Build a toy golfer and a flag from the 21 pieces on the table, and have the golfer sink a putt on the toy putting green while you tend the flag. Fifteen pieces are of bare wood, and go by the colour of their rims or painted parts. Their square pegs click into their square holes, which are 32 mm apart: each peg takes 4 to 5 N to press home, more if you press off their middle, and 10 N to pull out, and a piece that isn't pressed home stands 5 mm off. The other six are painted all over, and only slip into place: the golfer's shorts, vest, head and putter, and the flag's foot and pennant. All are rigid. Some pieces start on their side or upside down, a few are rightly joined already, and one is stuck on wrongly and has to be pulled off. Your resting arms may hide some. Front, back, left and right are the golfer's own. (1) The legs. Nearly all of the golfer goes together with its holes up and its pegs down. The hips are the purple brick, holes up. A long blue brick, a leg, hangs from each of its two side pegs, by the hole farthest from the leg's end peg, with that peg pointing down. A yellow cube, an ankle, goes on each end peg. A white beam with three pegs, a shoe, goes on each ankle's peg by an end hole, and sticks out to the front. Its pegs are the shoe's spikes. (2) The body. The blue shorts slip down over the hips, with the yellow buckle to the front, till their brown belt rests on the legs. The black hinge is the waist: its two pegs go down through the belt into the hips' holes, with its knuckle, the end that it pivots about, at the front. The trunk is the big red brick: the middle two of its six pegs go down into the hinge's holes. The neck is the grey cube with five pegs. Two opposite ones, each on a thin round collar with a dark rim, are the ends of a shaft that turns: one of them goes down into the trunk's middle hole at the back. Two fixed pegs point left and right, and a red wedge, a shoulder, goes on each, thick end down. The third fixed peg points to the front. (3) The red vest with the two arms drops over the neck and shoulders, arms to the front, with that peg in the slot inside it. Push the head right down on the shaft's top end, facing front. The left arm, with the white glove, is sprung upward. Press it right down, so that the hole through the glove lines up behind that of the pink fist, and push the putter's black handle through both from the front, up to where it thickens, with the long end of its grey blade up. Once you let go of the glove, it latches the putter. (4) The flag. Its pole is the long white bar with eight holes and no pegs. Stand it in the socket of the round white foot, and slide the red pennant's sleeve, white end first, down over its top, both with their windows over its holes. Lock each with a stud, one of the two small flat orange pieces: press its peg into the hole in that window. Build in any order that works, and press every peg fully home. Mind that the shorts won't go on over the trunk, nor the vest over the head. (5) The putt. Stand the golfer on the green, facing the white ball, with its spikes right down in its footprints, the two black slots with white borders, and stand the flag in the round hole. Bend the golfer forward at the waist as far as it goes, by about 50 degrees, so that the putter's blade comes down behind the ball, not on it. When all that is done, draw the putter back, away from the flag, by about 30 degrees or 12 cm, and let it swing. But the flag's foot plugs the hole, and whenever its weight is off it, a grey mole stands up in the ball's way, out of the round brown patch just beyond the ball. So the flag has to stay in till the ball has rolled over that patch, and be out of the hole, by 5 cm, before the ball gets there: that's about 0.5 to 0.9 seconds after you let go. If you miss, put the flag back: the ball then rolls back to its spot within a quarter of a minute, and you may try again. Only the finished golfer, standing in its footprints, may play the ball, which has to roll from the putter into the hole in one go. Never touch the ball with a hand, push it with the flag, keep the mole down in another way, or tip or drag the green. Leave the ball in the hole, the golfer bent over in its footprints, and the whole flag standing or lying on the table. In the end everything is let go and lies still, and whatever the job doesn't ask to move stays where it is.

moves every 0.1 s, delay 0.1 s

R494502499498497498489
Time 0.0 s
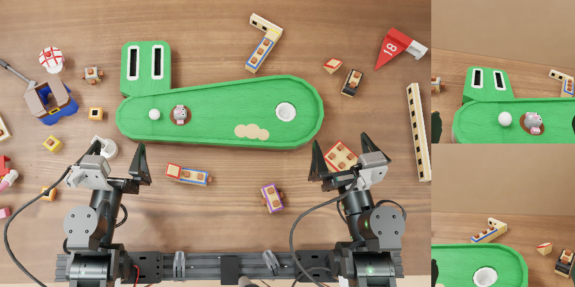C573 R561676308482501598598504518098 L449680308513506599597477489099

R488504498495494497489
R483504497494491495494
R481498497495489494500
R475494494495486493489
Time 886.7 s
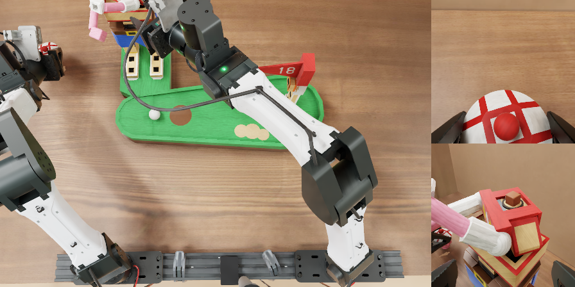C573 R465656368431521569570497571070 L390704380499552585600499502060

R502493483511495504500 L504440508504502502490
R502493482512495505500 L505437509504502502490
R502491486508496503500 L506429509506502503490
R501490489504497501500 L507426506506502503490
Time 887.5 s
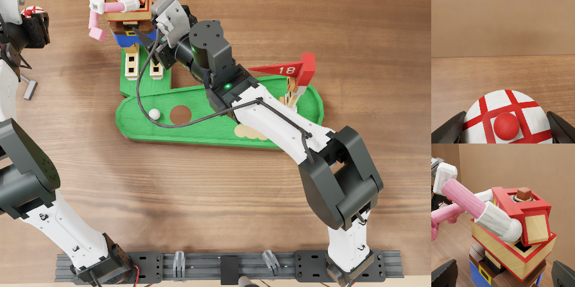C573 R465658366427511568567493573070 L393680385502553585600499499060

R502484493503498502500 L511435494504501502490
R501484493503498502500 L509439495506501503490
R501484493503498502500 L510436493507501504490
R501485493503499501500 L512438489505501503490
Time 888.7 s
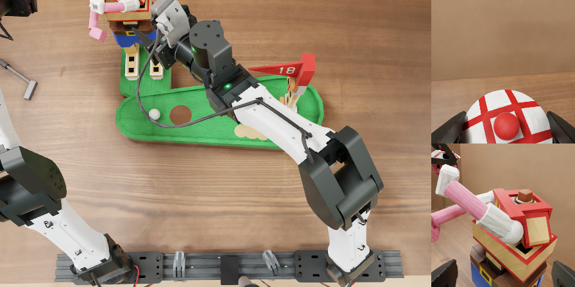C573 R465658366427510567567493574070 L403647382505553585600499494060

R501487494 L529462494503504501490
R501487495 L532470501503505501490
R501487495 L533483504500505500490
R501487494 L536489509499506500490
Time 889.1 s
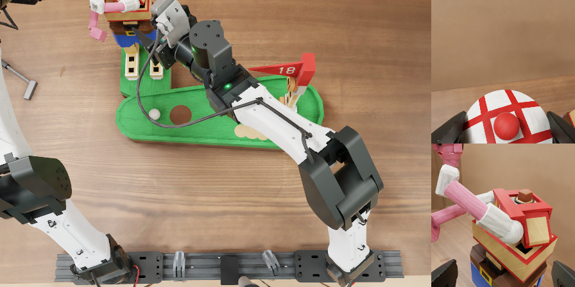C573 R465658366427510567567493574070 L415636382510551586599501488060

R500487494 L539494510499507500490
R501487494 L539496509499507500490
R501487495 L539494507499507500490
R501487495 L528493504500505500490
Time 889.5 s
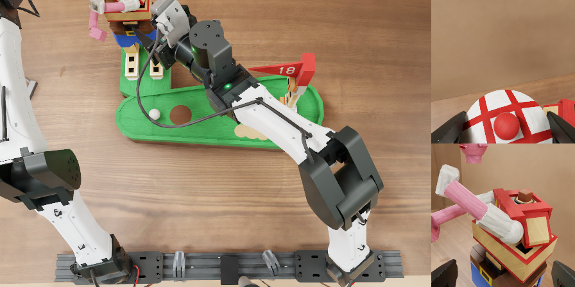C573 R465658366427510567567493574070 L428634386517551584598501480060

R500487494 L528492503500504500490
R500488494 L531493501500505500490
R500488495 L534492501500505500490
R500488495 L529495500500505500490
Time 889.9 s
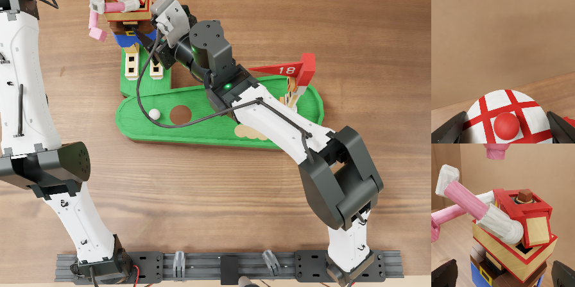C573 R465658366427510567567493574070 L441631388524551583596501472059

R500488495 L522498500500504500490
R500488495 L517501499
R500488495 L515502499499502500490
R500489496 L514502498
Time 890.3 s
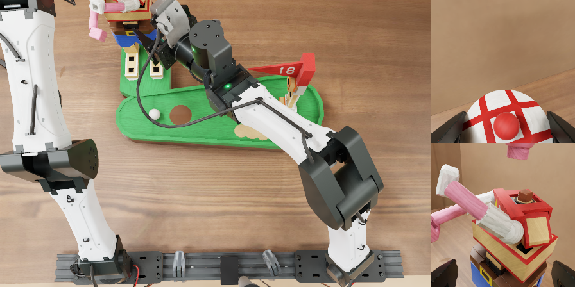C573 R464658366427510567567493574070 L448630388527550582595501468059

R501489497 L511502499499502500490
R501490497 L506503499
R501492498 L504506498
R501493498 L503508497
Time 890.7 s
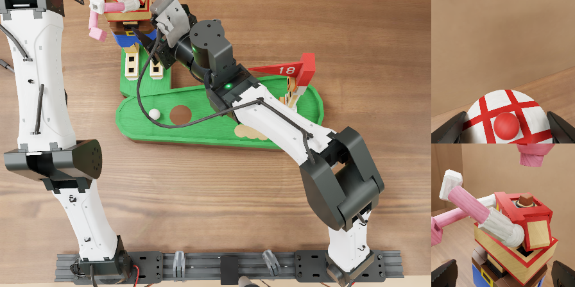C573 R464657365426510567566493574070 L451630389529550582594502466059

R501494498 L503511495498501499490
R501494498 L504502490
R501494498 L503488486503501500490
R501494498 L503482484504501500490
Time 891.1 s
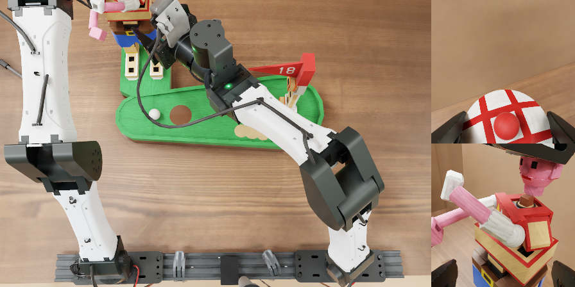C573 R464657365426509567566493574070 L452639391529553580594500466059

R501494498 L503482486503501500490
R500495498 L502486487
R500497499 L501487488
R500497499 L501487488
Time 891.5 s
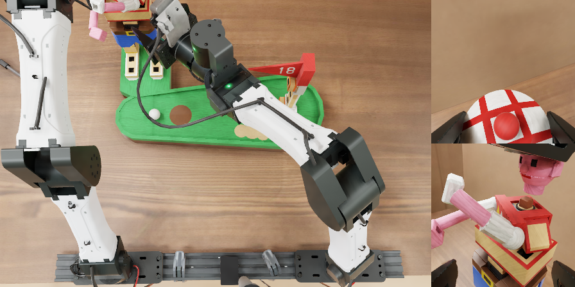C573 R465656365426509567566493574070 L452637390529551581594501466059

R501497499 L501487488
R501497499 L501487488
R501497499 L501487488
R500497499 L501487488
R500497499 L501487488
R500498499 L501487488
R501498499 L501488489
R501497499 L501492493
R501498499 L501498496
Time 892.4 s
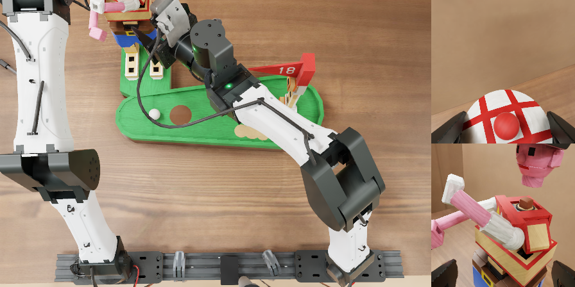C573 R465656365426509567566493574070 L452634388529550582594501466059

L501501497
L501501497
L501501497
L501501497
L501501497
L501501497
L501501497
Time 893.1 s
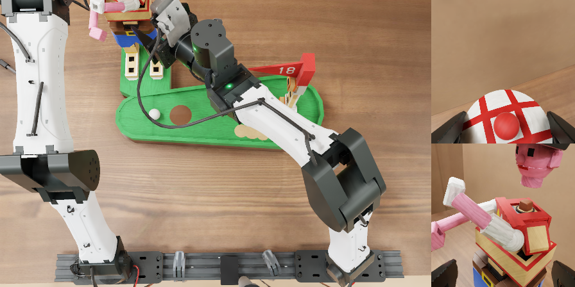C573 R465655365426508567566493574070 L452634388529550582594501466059

L501500497
L501498497
L501497498
L501497498
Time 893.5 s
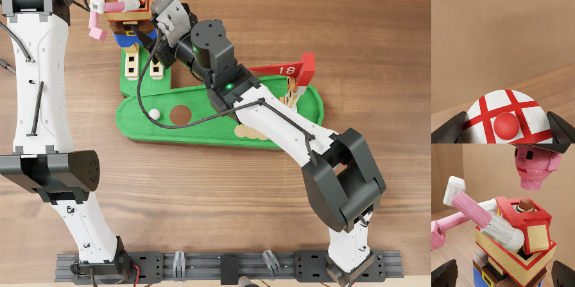C573 R465655365426508567566493574070 L452635388529551581594501466059

L501498498
L501497499
L501497499
L501497499
L500497499
L500499499500500499490
L500502500500499498490
L499505500500498498490
L499505501500497498490
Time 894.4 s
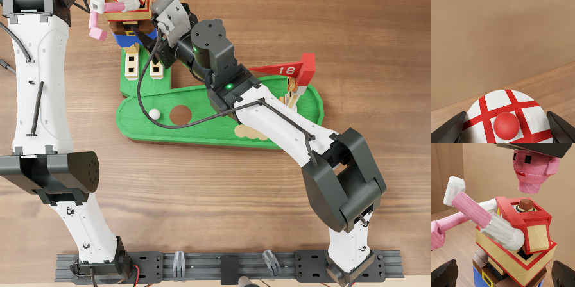C573 R465655365426508567566493574070 L453636388529551581594500466059

L499501500
L498498500
L498496501
L498495501
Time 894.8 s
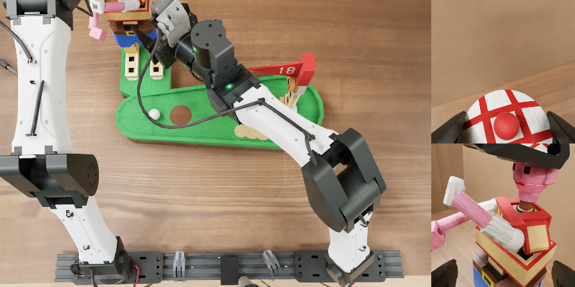C573 R465655365426508567566493574070 L453638387529552580594498467059

L498495501
L498495501
L498495501
L498495501
L498496501
L499496500
L500498500
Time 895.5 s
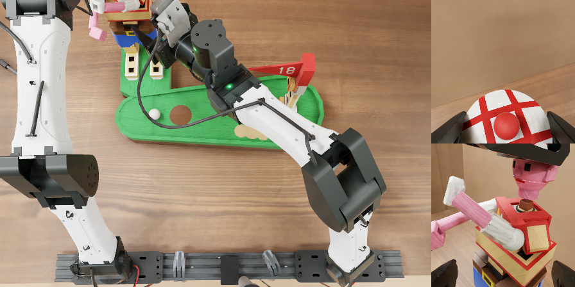C573 R465655365426508567566493574070 L452637388528551581595499468059

hold
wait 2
L501502500
L501505499
L501507499
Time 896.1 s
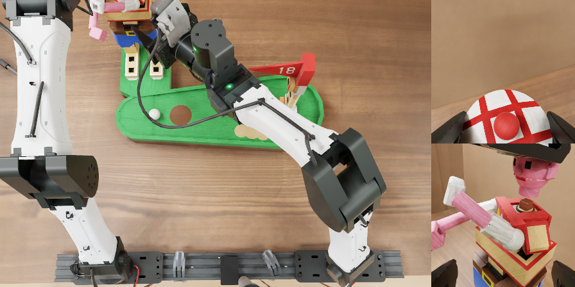C573 R465655365426508567566493574070 L452637388528550582595499468059

L501508499
L500508500
L500506500
L500504500
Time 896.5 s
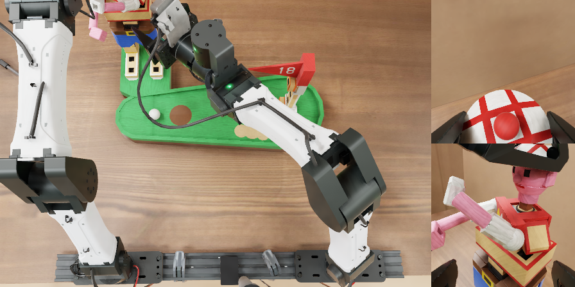C573 R465655365426508567566493574070 L453639388528551582595499468059

L500502500
L500502500
hold
L500502500
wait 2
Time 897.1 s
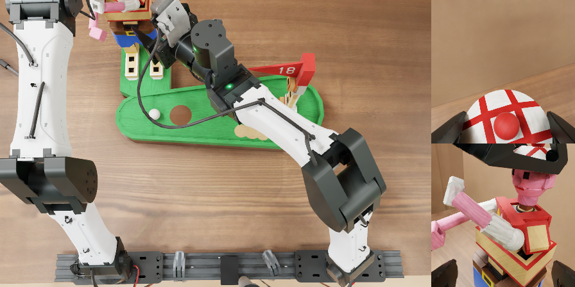C573 R465655365426508567566493574070 L453639387528551582595499468059

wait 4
L501502500500499499490
L502503499501498500490
L502503499501497500490
L503503499500497499490
L503503499
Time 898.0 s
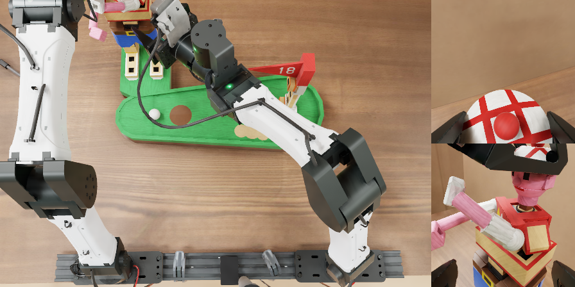C573 R465655365426508567566493574070 L453639387525549584596500471059

L503504499
L503504500
L504504500
L503504500
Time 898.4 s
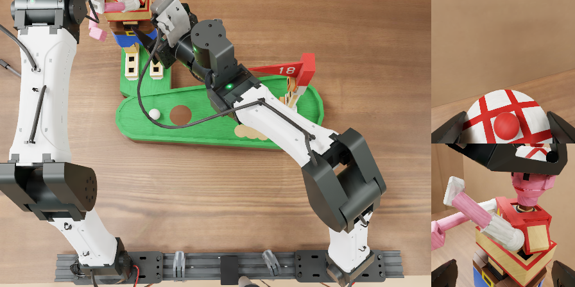C573 R465655365426508567566493574070 L452639387524549584596500473059

L501504500499500500490
L502504501
L502504501
L502503501
L502503500
L502503500
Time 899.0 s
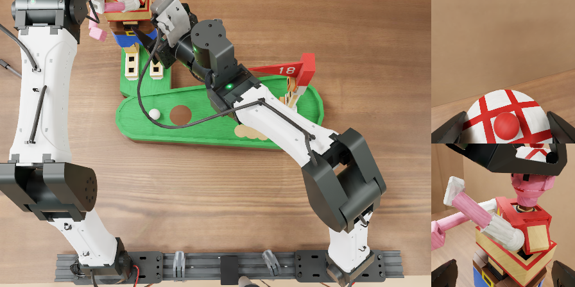C573 R465655365426508567566493574070 L452639387524549584596500473059

L502503500
L502502501
L502502501
L502502501
L502502501
L502502500
L502502500
L502502501
L502502501
L502501501
L502501501
L502501501
L502501501
L502501501
L502501501
L502501501
L502501501
hold
L502501501
L502501501
L501504501
L501507501499501500490
L501509501
L501512501498500500490
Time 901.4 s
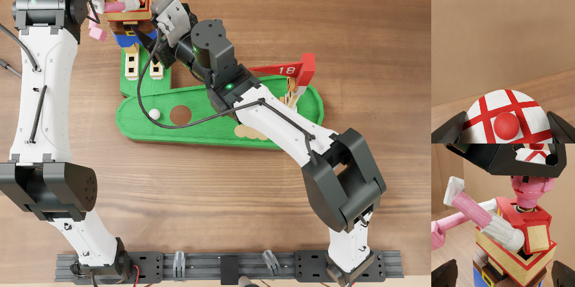C573 R465655365426508567566493574070 L452640387524549584596500473059

L500514501497500500490
L500516500496500500490
L500519500495500500490
L500522501494500500490
L500525501494500500490
L500527501493500500490
L499531501492500500490
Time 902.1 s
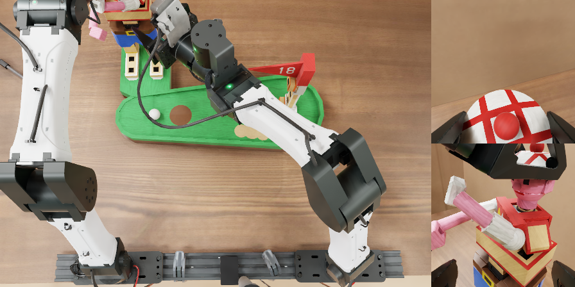C573 R465655365426508567566493574070 L452641387523550584596500473059

L499529502493500500490
L499531502492500500490
L499534502491500500490
L499537502491500500490
L499539502490500500490
L498543502489499501490
L498545502489499501490
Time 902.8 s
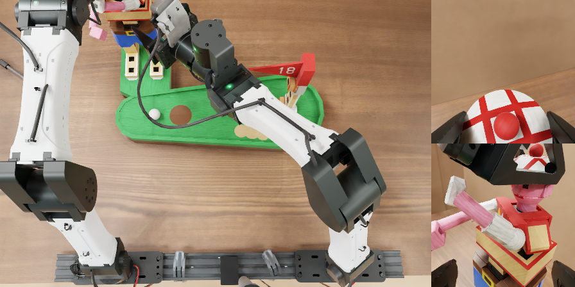C573 R465655365426508567566493574070 L452641387523549584596500473059

L498548502488499501490
L498551502487499501490
L498554502486499501490
L498557502485499501490
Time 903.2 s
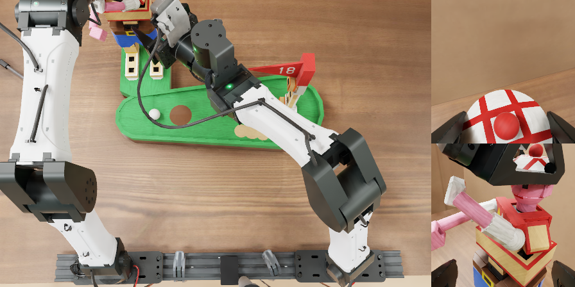C573 R465655365426508567566493574070 L452641387523549584596500473059

L498560502485499501490
L497562502484499501490
L498563502484499501490
L498565503484499501490
L497568503483499501490
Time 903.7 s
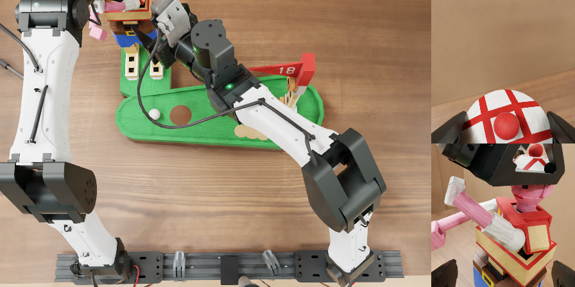C573 R465655365426508567566493574070 L452641387523548584596500473059

L497571502482499501490
L497574502481499501490
L497574502481499501490
L497574502481499501490
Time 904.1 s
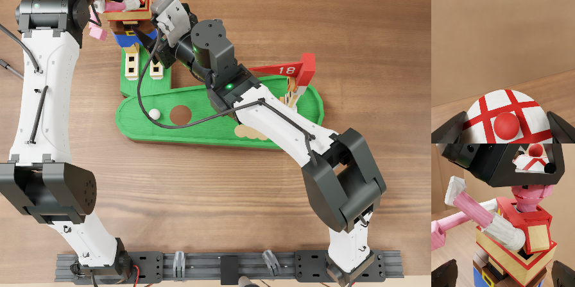C573 R465655365426508567566493574070 L452641387523548585596500473059

L497574502481499501490
L497574502480499501490
L497574503480499501490
L497573503481499501490
L497573503481499501490
L497574503480499501490
L497574503480499501490
L497573503481499501490
L497573503481499501490
L497574503480499501490
L497574503480499501490
L500500500500500500490
hold
L500505500
L499506500
L499505499498500500526
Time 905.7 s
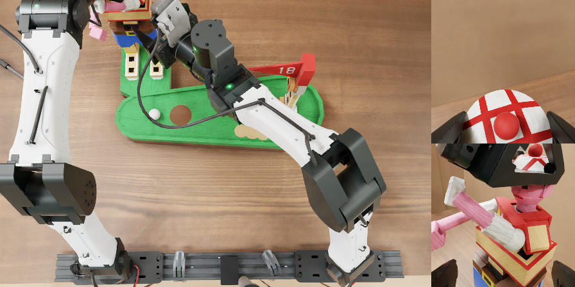C573 R465655365426508567566493574070 L452641387523548585596500473059

L499505499498500500526
L499504500499500500516
L498503501
L498503501
